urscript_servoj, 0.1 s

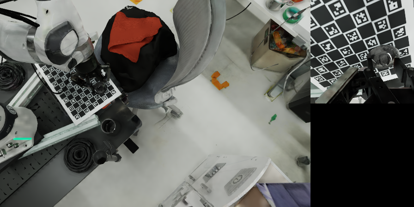R joints 15 6 -21 -161 -45 153 152, 74 306 231, 34 -16 -92, 43 90 0, 40. Camera 392 309 950, -18 16 -97, 66 75 0
servoj([0.2692, 0.1134, -0.3686, -2.8080, -0.7775, 2.6630, 2.6555])
rq_move(141)

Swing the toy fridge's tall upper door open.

servoj([0.2581, 0.0046, -0.3728, -2.8213, -0.7447, 2.5780, 2.5805])
rq_move(140)
